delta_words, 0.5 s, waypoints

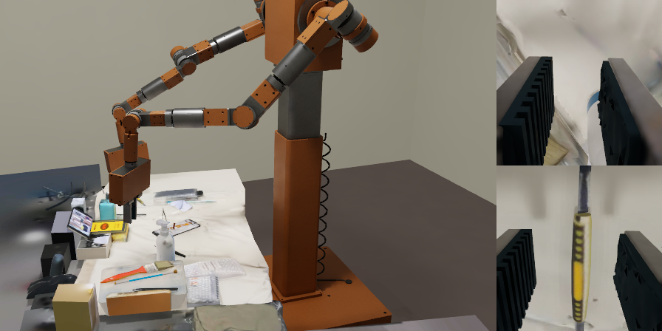R -451 829 2048, 9 100 3, 84 -9 54, 32. L -347 714 1516, -8 100 0, 33 2 94, 18. Base. Camera 887, 0 34 94, 100 0 0

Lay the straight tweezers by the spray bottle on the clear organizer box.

R right 0 L right 78 down 79 away 121 tipaway 1 cw 17 open 1 B500500500
